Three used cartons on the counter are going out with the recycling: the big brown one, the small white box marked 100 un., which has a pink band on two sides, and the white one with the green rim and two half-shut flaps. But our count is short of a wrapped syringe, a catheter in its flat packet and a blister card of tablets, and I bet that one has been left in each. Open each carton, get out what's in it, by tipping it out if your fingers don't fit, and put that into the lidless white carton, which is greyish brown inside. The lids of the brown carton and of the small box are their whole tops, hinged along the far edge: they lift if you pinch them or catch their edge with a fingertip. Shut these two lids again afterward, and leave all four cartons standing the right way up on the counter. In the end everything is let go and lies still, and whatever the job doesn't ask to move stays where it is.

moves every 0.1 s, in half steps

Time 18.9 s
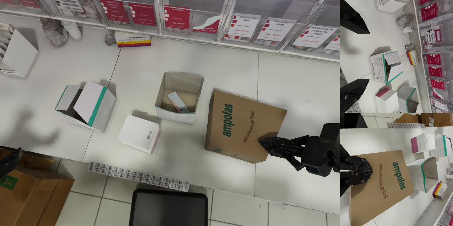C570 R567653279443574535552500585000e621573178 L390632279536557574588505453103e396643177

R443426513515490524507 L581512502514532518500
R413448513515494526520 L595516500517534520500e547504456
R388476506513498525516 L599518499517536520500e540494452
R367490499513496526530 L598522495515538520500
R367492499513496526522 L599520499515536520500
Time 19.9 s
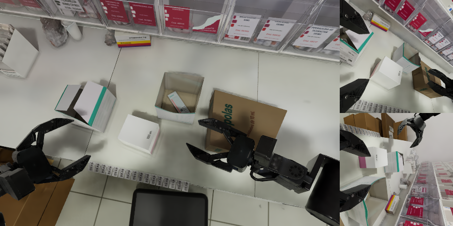C570 R507640285417529547549498587074e623594201 L440638281559554559529555421103e401639166

R375518498509500523522 L602516497515540522500
R391548500505504520523e458626564 L603516499515540520500
R402568503504508516514e443634544 L605510499519542522500
R436584504499508510510 L601510499519540522500
R458580499497502508505 L596510498517540520500
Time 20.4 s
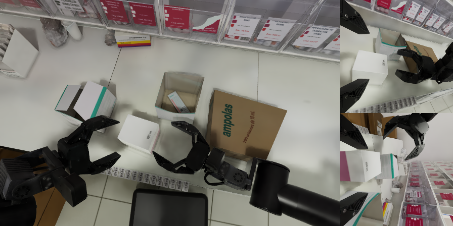C570 R484653287416514552553499585101e613620216 L465642282566559546490568428103e386636180

R482574504498498502500 L570506497512530515500
R492570501498494500500 L544504500507518511500
R499548504 L520502501505508505500
R500534500 L508498501e505510509
R500514498e495514491 Le510512501
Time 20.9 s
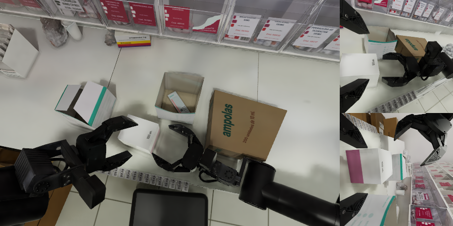C570 R483666287414514550550500586102e609628217 L473643282568561542478571433103e380635191

R500508498e497508490
hold
hold
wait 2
L502510502
L503522506
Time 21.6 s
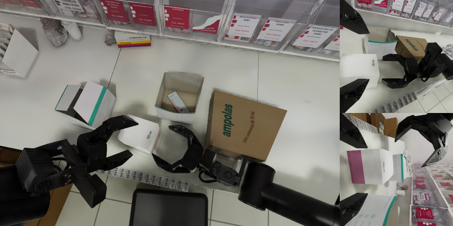C570 R483666287415514550551500586102e608628216 L474644282568560542478571433103e381636192

L505542511
L508554517
L508544515
L506524513
L506508517e509514521
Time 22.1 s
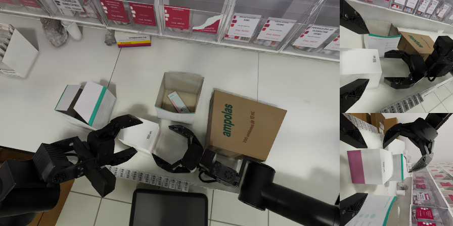C570 R483666287415514550551500586102e608628216 L475653286568561542478571433103e381636194

L507500523e510518529
L509476523
L507460519
L502474500
L494498483
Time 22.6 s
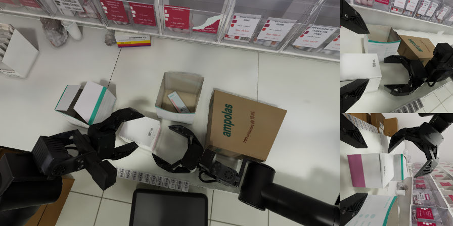C570 R483666287415514550551500586102e608628216 L476649289568560542478571433103e383639199

L494514487
L498518496
L504510512
L509502521e512518529
L507486525e513518537
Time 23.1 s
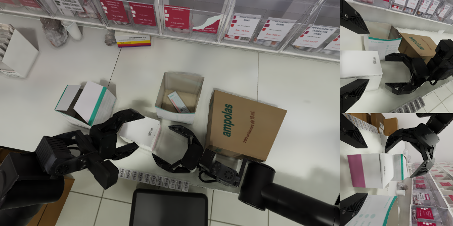C570 R483666287415514550551500586102e608628216 L477651290568561541477570433103e383639200

L507472523
L510448533
L516430544
L522422562
L526428573
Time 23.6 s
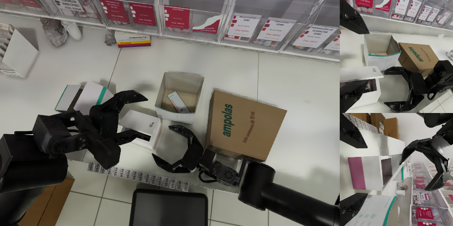C570 R483666287415514550551500586102e608628216 L480639300567562541478569432103e387641218

L527442581
L529454585
L522470564
L516480542
L509490519
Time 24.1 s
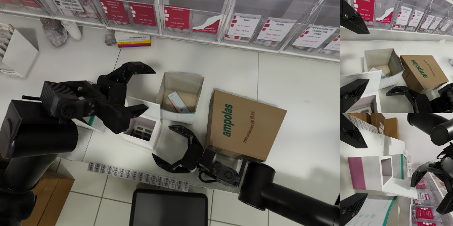C570 R483666287415514550551500586102e608629216 L485632315568561542478571433103e392640236

L503496508
hold
hold
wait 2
R493500507500496500500 L491492493
R486498516 L480486488
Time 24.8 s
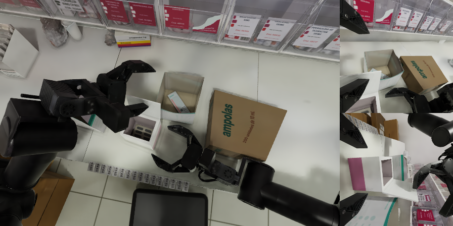C570 R481667288414514549549500587102e607629217 L485630315568560541478571433103e392640236

R474498530500496500500 L451478480494494497495
R460500535 L426476475487490494495
R454500536 L397494483469476480479
R453500530 L378514492452464470481
R467500522 L378524495446460469470
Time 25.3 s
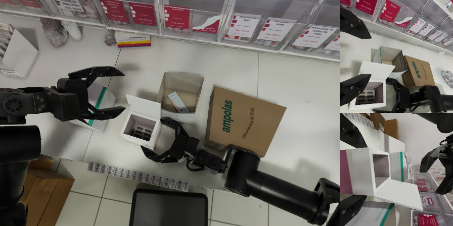C570 R471668294413514547547501588102e600634224 L462628311571560538502552414083e388641226

R478500517 L385522497446458469478
R491500511502500500478e490512499 L397518497444456473477
R497498506502498500478e495508495 L405514498445456477485e466470498
R502500502500500500481 L415508497445456483485e451450512
R502502502498502500487 L413508499444454489490
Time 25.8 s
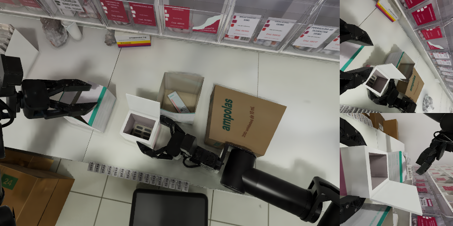C570 R469667296412513546547500588093e598636224 L438634309570563534546497411053e383636223

R502494498498502500487 L423504500444456489488
R501484494500500498487 L428504501444456489491
R502456486 L430504501442456491488
R504430483 L411504497432446491491e404290490
R514398486510496501490 L400498491418436488489e417266495
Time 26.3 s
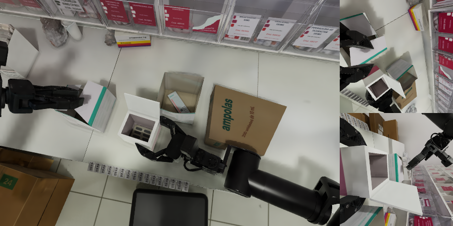C570 R470661293413515546547501588093e601633224 L427638310568568527562467429038e372621226

R523380489516494498490 L387488486407426486492e437268512
R528372494520494497490e539454489 L386474488414426487493e455292514
R527374492520494497490e534458485 L378460493426426489500e469320508
R521408493512496498490 L379452501447434495500e477360495
R513438494508498499490 L392452508467446498500e484402482
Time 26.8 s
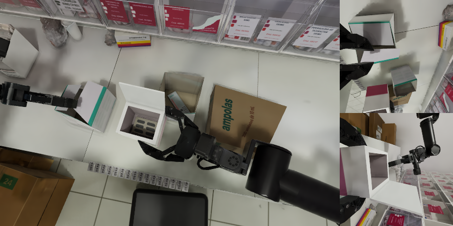C570 R476634290411512544542488590093e610622222 L419641307566574513573440468028e366594231

R506468497 L419458510484464498500e490442481
R502484500 L455474510496482501500
R500494500 L491484505
R500494500 L498494500
R500494500 L496500499
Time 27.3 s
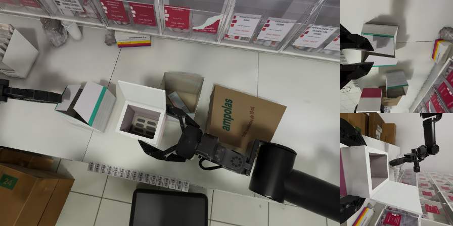C570 R476631290411512544542487590093e611621222 L412637308565574518576438480028e365588229

R502496500 L496500499
hold
hold
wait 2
R516498502506502497490
R535496506509504493490
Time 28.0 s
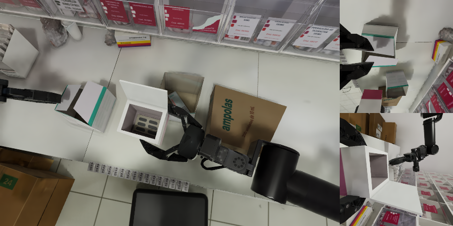C570 R479630291411512545543484589093e613618220 L411637308565574518576439480028e364588229

R576492510518510484490
R607486515527514478490
R624488520531516474490
R628492520531518474490
R630492524531518472490
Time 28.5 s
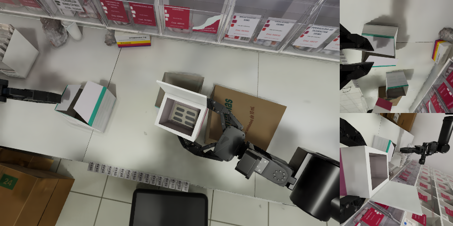C570 R506626295421514559547453575093e623598205 L411637308564574518576439480028e364588229

R630498524528516470490
R633500531528514468490
R634504537528512468490
R635506543528512466490
R633508545526512464490e494444483
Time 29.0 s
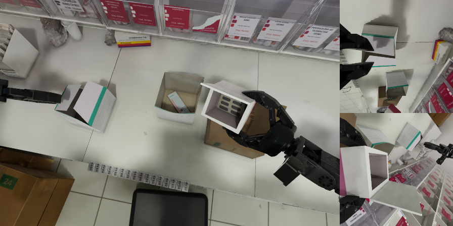C570 R538624303432517571535423553093e624580193 L411637308564574518576439480028e364588229

R633506545528512466490e495452493
R631512544526510464490
R612520538531504462490
R593518532539500459490
R555526521547492456490
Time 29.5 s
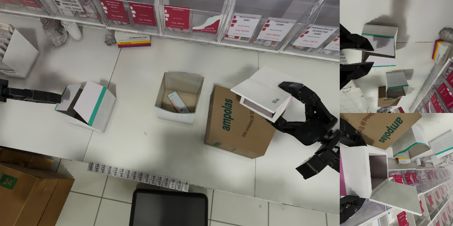C570 R564628311439516577504403523093e624576192 L411637308564574518576439480028e364588229

R528534513554484451490
R511536507552480453490
R507532507549482455490
R505522505542486462490
R504516503536488469490
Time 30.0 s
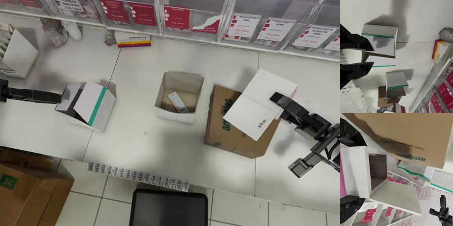C570 R566635312430509571464410475093e625582195 L411637308564574518576439480028e364588229

R504510501529490474490
R504506501525490477490
R504502503518494484490
R505500505511498493490
R502500504506500497490
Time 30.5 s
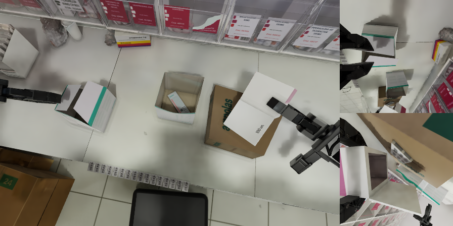C570 R566636312427508567453422458093e625584196 L411637308564574518576439480028e364588229

R504502503
R502502502
hold
hold
hold
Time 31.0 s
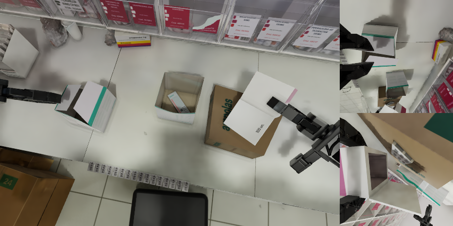C570 R566636312427508568453423458093e625584196 L411637308564574518576439480028e364588229

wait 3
R507492507496500502490
R514486512495502505490
R529470522486510516490
R538464525473516528490
R546468514463526541490
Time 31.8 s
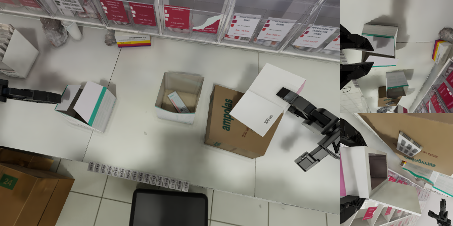C570 R572631316433507574465409477093e625583196 L411637308564574518576439480028e364588229

R551474504456532550490
R547492490448532553490
R547496486449534555490
R550500483453534556490
R556504483455534560490
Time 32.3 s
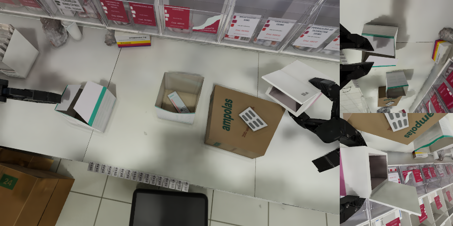C570 R586627316455513588519405524093e623573191 L411637308564574518576439480028e364588229

R566510481464534565490
R574514480470536566490
R584526479470538568490e496480501
R588526477474538568490e496482502
R580544478478534563490
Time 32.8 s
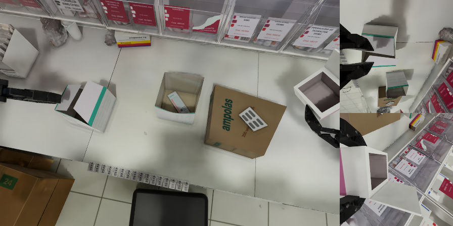C570 R607631312478515596580446526093e623570190 L411637308564574518576439480028e364588229

R570554479482530561490
R547580486487520554490
R529602490494514547490
R519620493497510543490
R517624494499508540490
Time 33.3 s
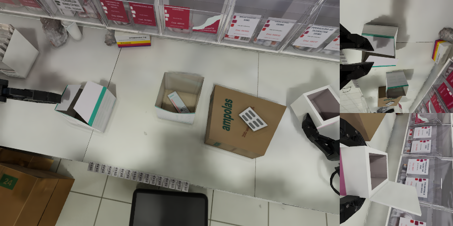C570 R618655310487515598598490515093e624586193 L411637308564574518576439480028e364588229

R511596495499506526490
R503566496500502514490
R504530499503500506490
R502516500
R502504500502500498514
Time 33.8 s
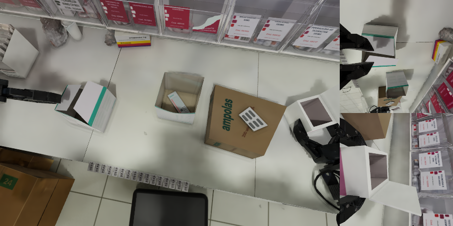C570 R619667309487513598599500513093e623600196 L411637308564574518576439480028e364588229

R502502498500500500511
R502502498500500500509
R500500498500500498505
hold
hold
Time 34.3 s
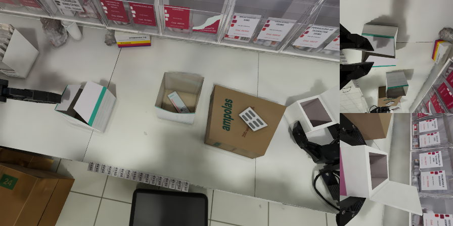C570 R619667309487514598599500513103e623599196 L411637308564574518576439480028e364588229

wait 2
R500486500498496500500
R500472500496490501500
R506436501490482497500
R508408503485478496500
R517386508481486492500
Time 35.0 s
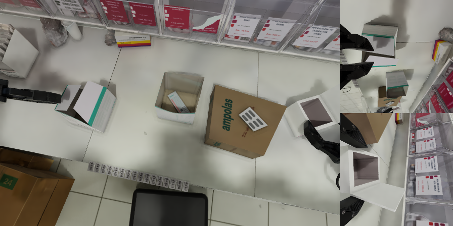C570 R620656308475525593597502526103e624584193 L411637308564574518576439480028e364588229

R513388510477494491500
R464418499487498492500
R417458484e483436492
R400520475
R414552475
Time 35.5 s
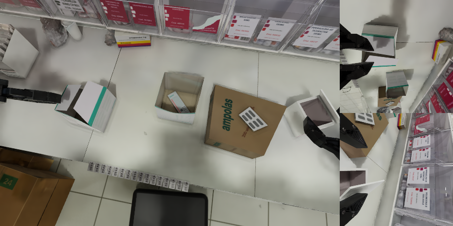C570 R607646305475534591596498527103e622566189 L411637308564574518576439480028e364588229

R441562481
R464556488
R487536496
R496520499
R500506502
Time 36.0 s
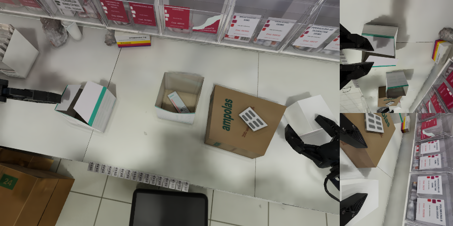C570 R600655303474534591596500527103e623572191 L411637308564574518576439480028e364588229

R500506500
R500506500
R500506500
R502506500
R502506500
R502504500
R502504500
R502492498
R502480498
R486462500489496495500
